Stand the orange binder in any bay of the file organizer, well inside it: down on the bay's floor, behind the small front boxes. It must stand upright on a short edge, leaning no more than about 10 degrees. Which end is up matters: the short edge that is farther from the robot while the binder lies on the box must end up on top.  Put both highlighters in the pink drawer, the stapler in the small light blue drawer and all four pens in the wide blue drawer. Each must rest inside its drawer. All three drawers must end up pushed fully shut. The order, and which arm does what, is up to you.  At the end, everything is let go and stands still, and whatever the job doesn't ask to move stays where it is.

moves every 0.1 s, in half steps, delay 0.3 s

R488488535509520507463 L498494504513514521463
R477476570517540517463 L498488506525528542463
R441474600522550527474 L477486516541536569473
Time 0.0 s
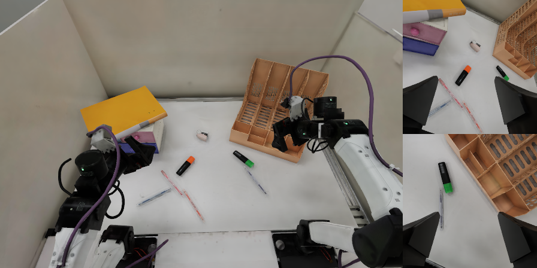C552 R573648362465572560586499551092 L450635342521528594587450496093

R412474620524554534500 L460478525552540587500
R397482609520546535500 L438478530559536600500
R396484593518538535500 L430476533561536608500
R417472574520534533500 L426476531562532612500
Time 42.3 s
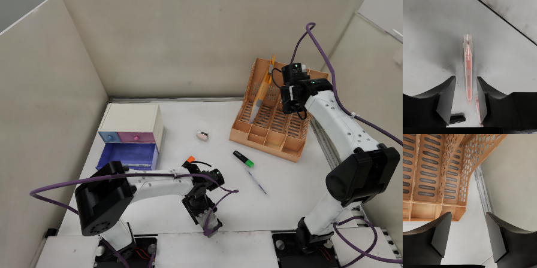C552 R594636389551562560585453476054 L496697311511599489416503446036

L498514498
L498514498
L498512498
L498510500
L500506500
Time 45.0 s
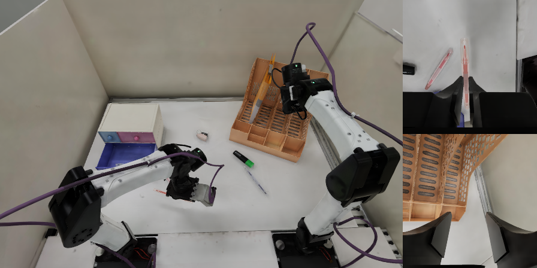C552 R594636389551562559585453476054 L479680317507599492475494403010

L441448514506392504491
L447452518506392504491
L449454519506392504491
L453456523508392501491
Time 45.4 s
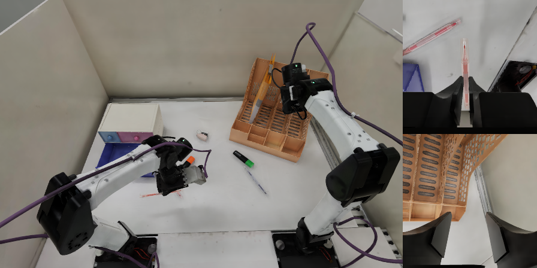C552 R594636389551562559585453476054 L470676320507600497525495403010

L453456523510390501491
L458458529510390499491
L458458533512390499491
L459462539512392499491
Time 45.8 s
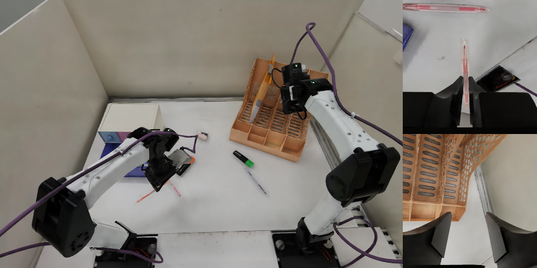C552 R594636389551562559585453476054 L463672324505600501569497428010

L459464543512392499491
L457468549512392499491
L454470555512392499491
L450476562510390499491
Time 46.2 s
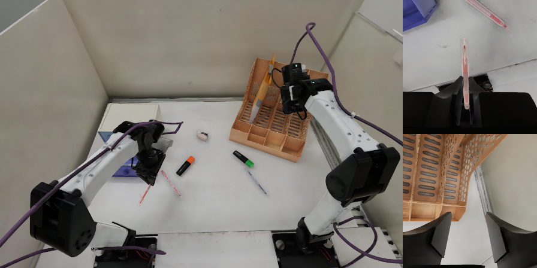C552 R594636389551562559585453476054 L456669330504600506596498472010

L446478568512390499491
L441480574514390499491
L437482580516392501491
L428484585518392501491
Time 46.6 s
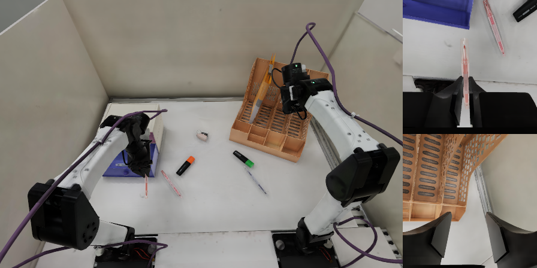C552 R594636389551562559585453476054 L449667337501600509597497523010

L422486591520392501491
L410488596522390501491
L403488601524390502491
L393492607526394504491
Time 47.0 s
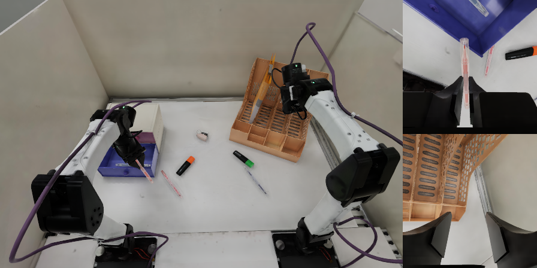C552 R594636389551562559585453476054 L439667346496599510573496568010

L385494610530400506491
L397514601530422506491
L410532588529442508491
L438552562523470508491
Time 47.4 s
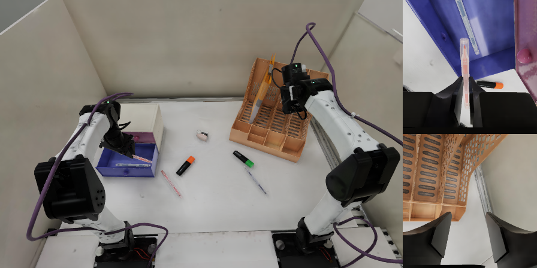C552 R594636389551562559585453476054 L426669357491599512531491595010

L461572539517488509491
L473582516509494509491
L477578510507496508491
L478566507505496508491
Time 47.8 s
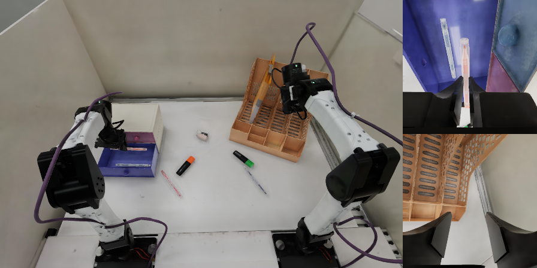C552 R594636389551562559585453476054 L416676367487598517506483598010

L480558501503496508491
L482534497500496506491
L481516493498496506491
L480500499500496506491
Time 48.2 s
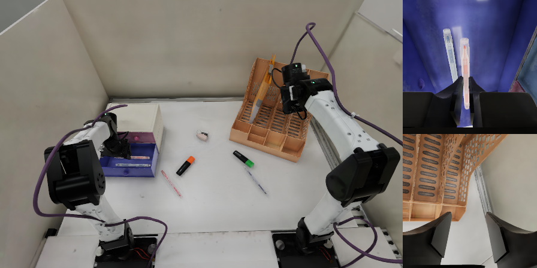C552 R594636389551562559585453476054 L417690365487598515505486599010

L480496499502496506491
L480496499502496506491
L480496499502496506491
L480496499502496506491
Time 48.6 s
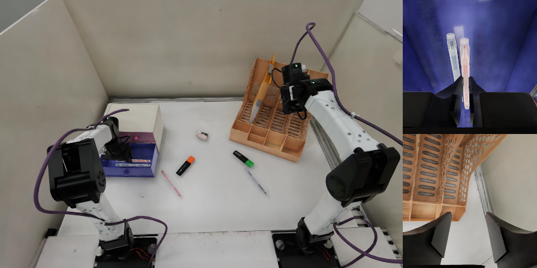C552 R594636389551562559585453476054 L417693364488598513505487599010

L480496499502496506491
L482496499502496506491
L486494501502498506491
L492494503
L496494502
L498494502
L500494502
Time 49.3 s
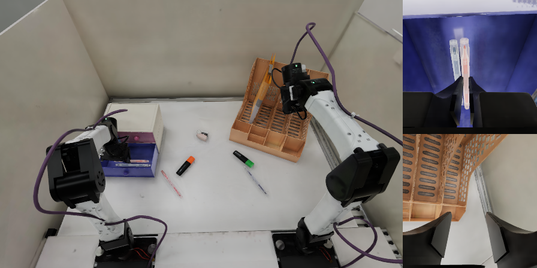C552 R594636389551562559585453476054 L415694364486598513503487599010

L502494500
L502494500
L502494500
L502496502
hold
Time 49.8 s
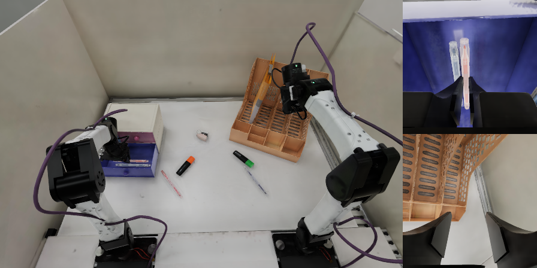C552 R594636389551562559585453476054 L414694364485598514503487599010

hold
hold
L502500500498500500514
L502498500498500500512
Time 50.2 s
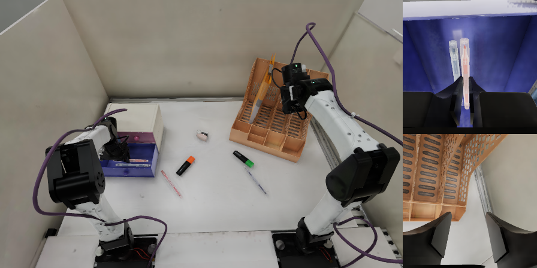C552 R594636389551562559585453476054 L414693364484598514503486599010

L503500492496500498511
L505500484492500499500
L510478469486500497500
L513454457480500495500
L509408461482502495500
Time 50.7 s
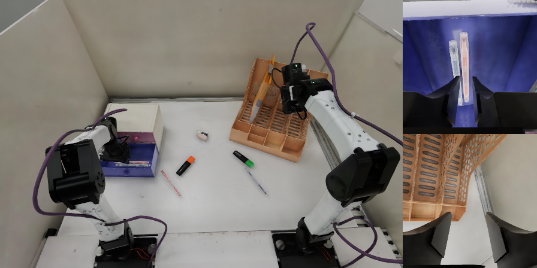C552 R594636389551562559585453476054 L414693364484598514503486599022

L504368476488502499500
L527364460494512504500
L554380432495522508500
L589422394491536511500
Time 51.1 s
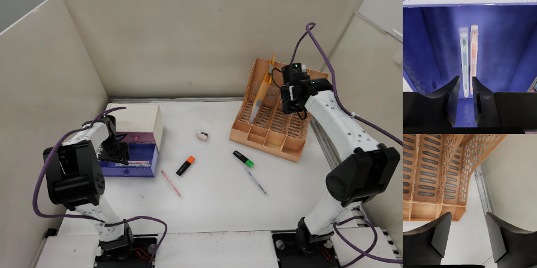C552 R594636389551562559585453476054 L415686361486599508503492600022

L612450382489546513500
L609490388487552513500
L598514403487552515500
L574528439489544515500
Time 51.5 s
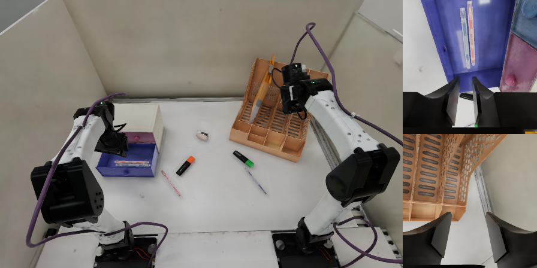C552 R594636389551562559585453476054 L423667355482597516514487598022

L558532466493538515500
L566544496499540516500
L581556511503548518500
L608576525503554520500
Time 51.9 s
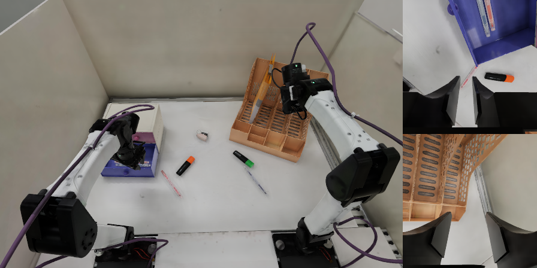C552 R594636389551562559585453476054 L440666343482597519540490591022

L623594536501556520500
L600594529495546518500
L577586517491536517500
L536552506493520511500
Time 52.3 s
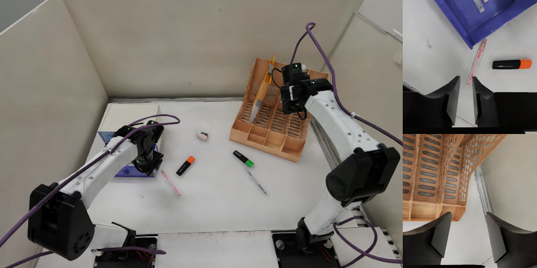C552 R594636389551562559585453476054 L452671342480595523559493580022

L510528499493510509500
L498514498494506506500
L496512496496504506500
L498512496496504506500
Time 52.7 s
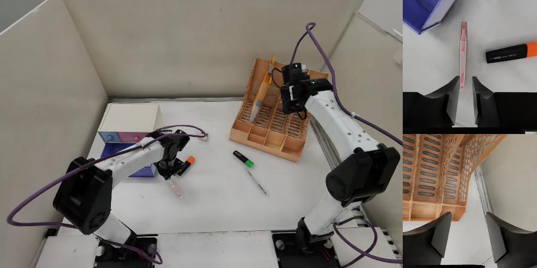C552 R594636389551562559585453476054 L467684344479595523575501566022

L498512498496504506500
L496512496496504506500
L496512496496504506500
L496512496496504506500
L498510496496502504500
L498508496
L500504498
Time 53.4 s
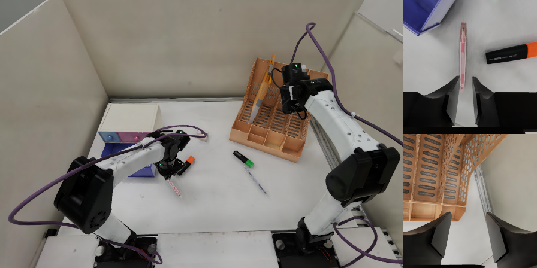C552 R594636389551562559585453476054 L467684344478595523576502565022

hold
hold
hold
L508516505504510498515
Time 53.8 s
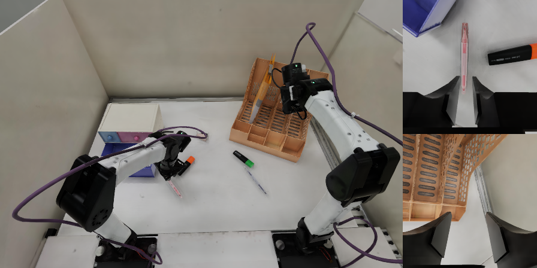C552 R594636389551562559585453476054 L467686344477595522576504565022

L517530511510518493515
L512548505510520495511
L510552503508516495500
L506540504506508496500
L504532506504502496500
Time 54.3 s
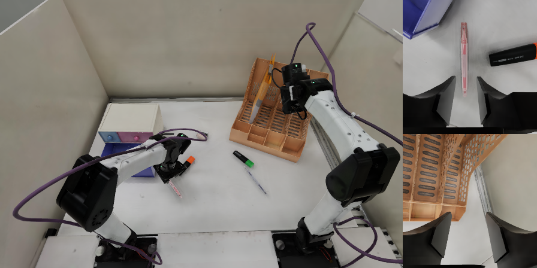C552 R594636389551562559585453476054 L467689343477595523579504561036

L502522504500500498500
L498520498498500500500
L500510500
L500506500
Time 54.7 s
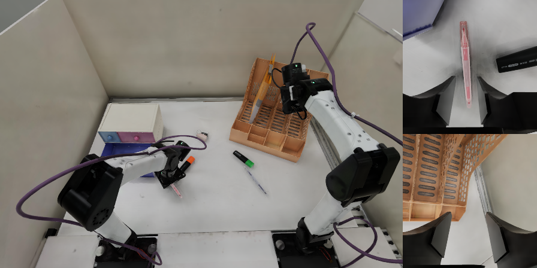C552 R594636389551562559585453476054 L467696341478594525582504558036

L500506500
L500506500
L500506500
L500506500
L500506500
L500506500
L500506500500498498464
L500506500500498498464
L498506498498498498477
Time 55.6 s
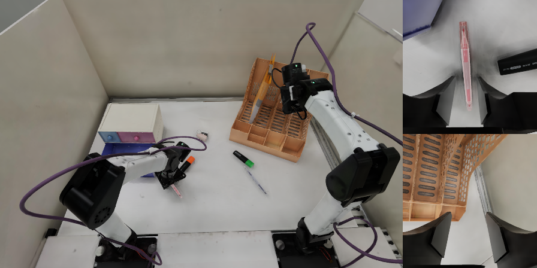C552 R594636389551562559585453476054 L467697341478594524582504557036

L496506494496498500491
L491506485492500503491
L486506475488500505491
L479480461483496509491
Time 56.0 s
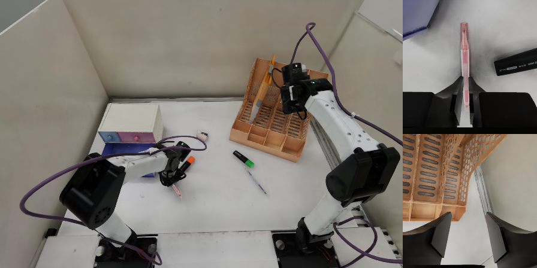C552 R594636389551562559585453476054 L467697342479594526582503557010

L472454448479490511491
L479412433480474507491
L494372440490456499491
L513360461505448488491
L518372471511446481491
L506404476505448482491
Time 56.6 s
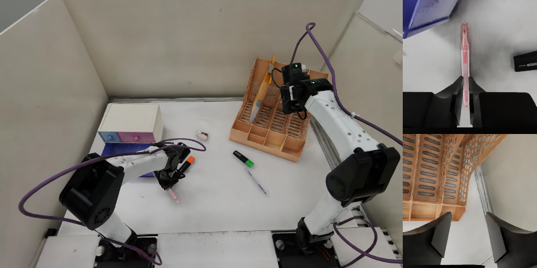C552 R594636389551562559585453476054 L464694336473595516579512560010

L499422480501452482491
L475422520503446480491
L454416553506440476491
L412422596510438475491
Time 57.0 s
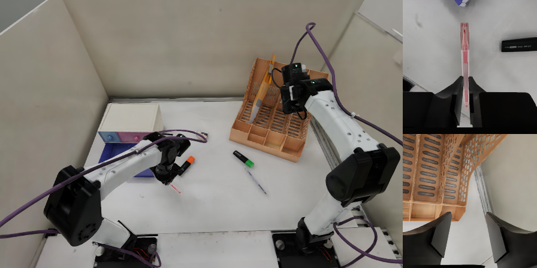C552 R594636389551562559585453476054 L466678334475595517565503576010

L390436616512446477491
L369462611511458483491
L361478606511468487491
L350484598517472491491
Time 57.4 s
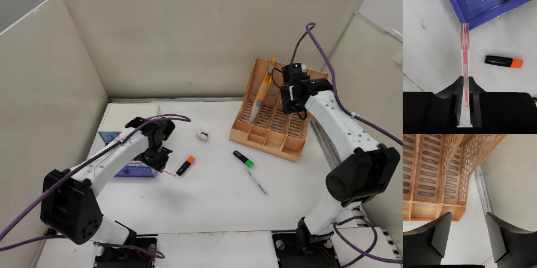C552 R594636389551562559585453476054 L456668344479596515540494592010

L344482601524474492491
L364498593528478496491
L390516586530482498491
L440542564526490498491
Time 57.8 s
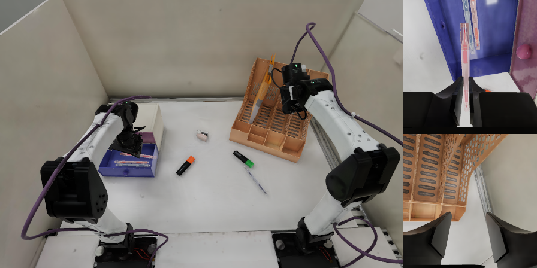C552 R594636389551562559585453476054 L430668357478597511516493598010

L475562548520496497491
L496576526514500495491
L501576520510500495491
L501564514508500493491
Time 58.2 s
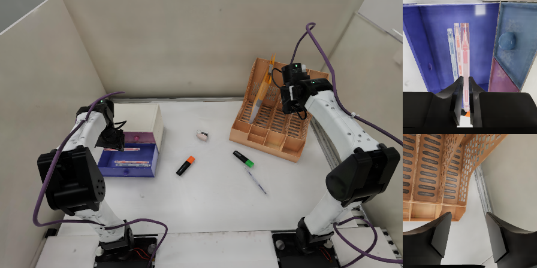C552 R594636389551562559585453476054 L413674365476596515504485599010

L503554510506500494491
L502530506504500494491
L502512502504500494491
L500494506506498494491
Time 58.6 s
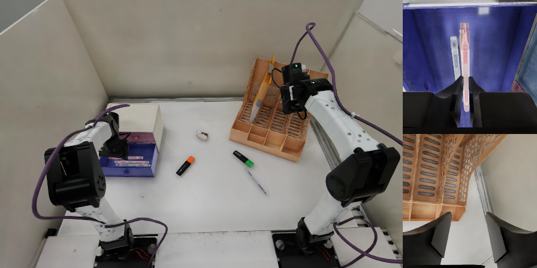C552 R594636389551562559585453476054 L414688364477596513504488599010

L501490508506498496491
L501490508506498496491
L501490508506498496491
L501490508506498496491
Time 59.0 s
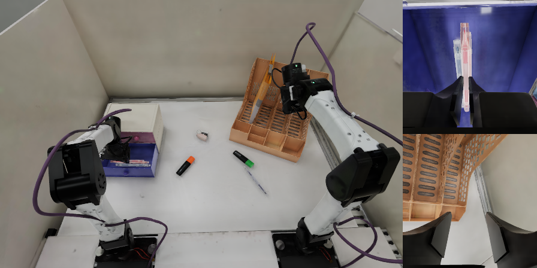C552 R594636389551562559585453476054 L414692363477597511505489599010

L501490508506498496491
L501490508506498496491
L499490508506498496491
L499490508
L498490506
L500490506
L500490506
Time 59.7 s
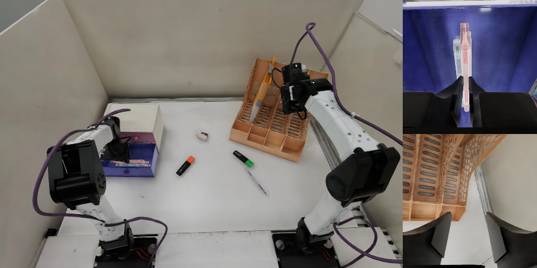C552 R594636389551562559585453476054 L414692363479597512504489599010

L500492506
L500492506
L498492504
L498492504
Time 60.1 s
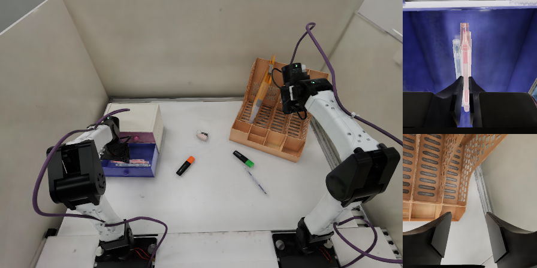C552 R594636389551562559585453476054 L414692363480597512503488599010

L498494504
L498496502
hold
hold
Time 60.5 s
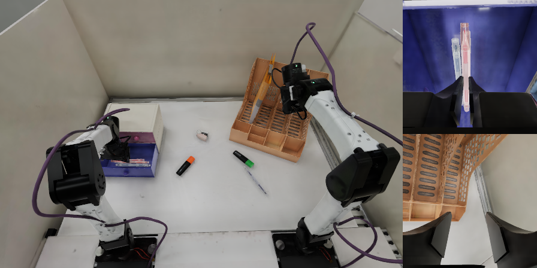C552 R594636389551562559585453476054 L414692363480597513503487599010

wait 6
L498498500500500502514
L500498500500500502512
L501500492496500500511
L503502484492500499500
L508482467484500497500
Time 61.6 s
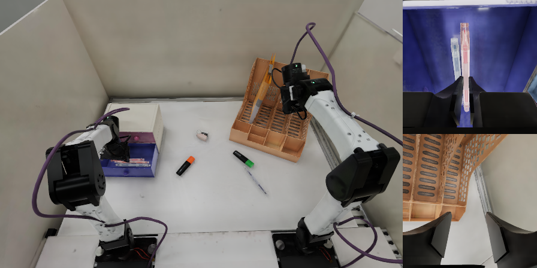C552 R594636389551562559585453476054 L414691364480597514504487599016

L511462453478500496500
L511422455480500495500
L511394459482500497500
L520392469490504497500
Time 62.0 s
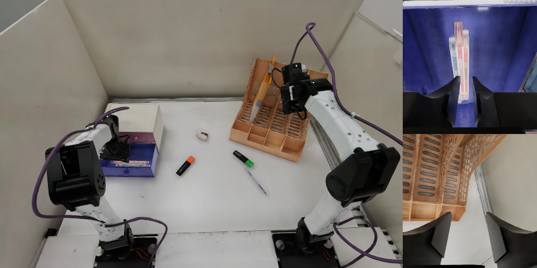C552 R594636389551562559585453476054 L414690364480597514504486599022

L528404474494506498500
L544444467494508496500
L556470466492510497500
L586482464492518497500
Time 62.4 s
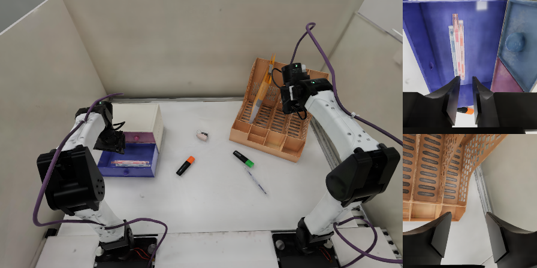C552 R594636389551562559585453476054 L414671364480597515504485599022

L608480467492524497500
L641478480494534496500
L660478493496538496500
L669488511498540496500
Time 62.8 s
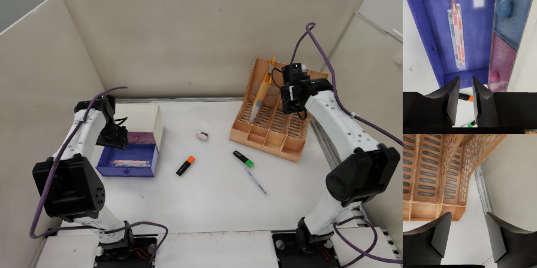C552 R594636389551562559585453476054 L422663363481596519510483598022

L672500520498540496500
L672522520494536498500
L672538518490536499500
L673546508490534501500
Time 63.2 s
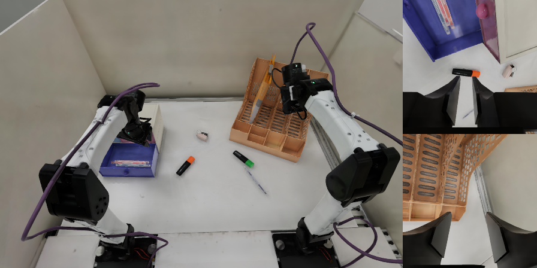C552 R594636389551562559585453476054 L448656364488595527532478592022

L673548504492532501500
L674554494494530500500
L674558488496530500500
L671566478496528500500
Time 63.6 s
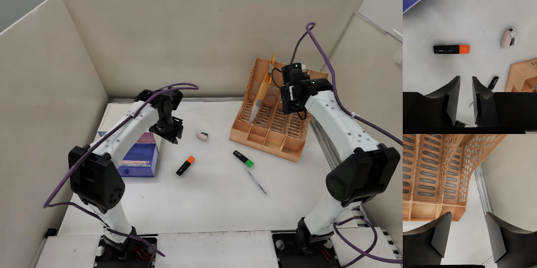C552 R594636389551562559585453476054 L476657368496595530551477583022

L671568472496528500500
L668574461498526500500
L665580453498526500500
L656588437496526502500
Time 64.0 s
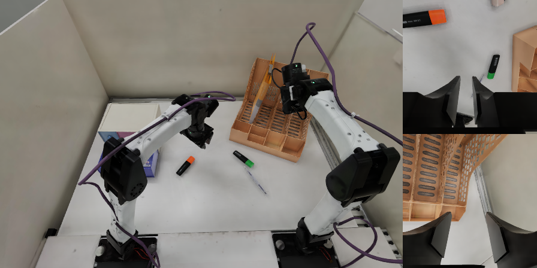C552 R594636389551562559585453476054 L504662365503595530565476572022

L650592430496524502500
L635594425496524504500
L623594421496522506500
L598582435496518506500
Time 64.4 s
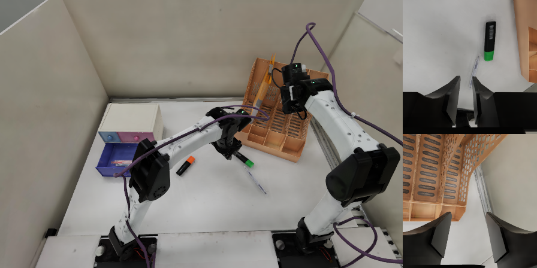C552 R594636389551562559585453476054 L531670358510595529576474560022

L577572451496514506500
L540556471498508506500
L517544487498504506500
L498538494497500508500
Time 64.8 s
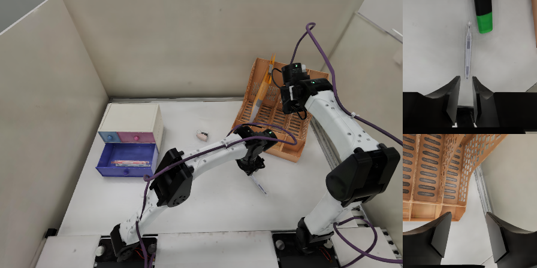C552 R594636389551562559585453476054 L551680346514595527583474550022

L496538496497500508500
L496538496497500508500
L496538496497500508500
L496536496497500508500
L498530496498500506500
L498516496
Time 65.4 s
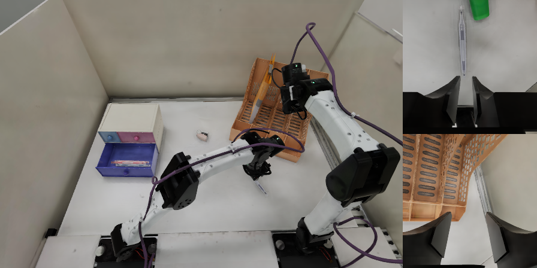C552 R594636389551562559585453476054 L555682343515595527584474547022

hold
hold
hold
hold
